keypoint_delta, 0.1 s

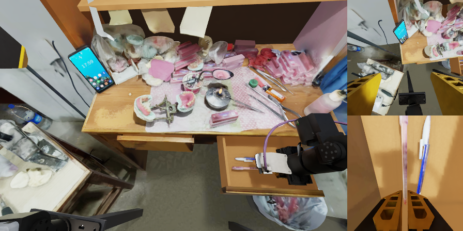R 301 532 89, -9 99 5, 5 -4 100, 5. L -312 158 210, 7 89 45, 99 0 -16, 93. Camera 612, -5 87 49, 100 6 0

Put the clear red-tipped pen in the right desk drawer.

R496517507497497489495500478 L500500500
